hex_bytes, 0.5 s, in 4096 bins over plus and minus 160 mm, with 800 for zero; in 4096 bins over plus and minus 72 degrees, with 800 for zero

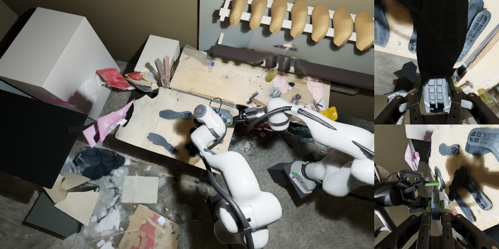R 266 1110 273, -91 41 -8, 41 91 3, 16. L 200 1140 267, 40 92 4, -6 -2 100, 51. Camera 1349, 0 98 22, 100 0 0

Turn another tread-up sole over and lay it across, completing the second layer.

7E17FE52A8018097FB0708D079E83981081C87FDE2
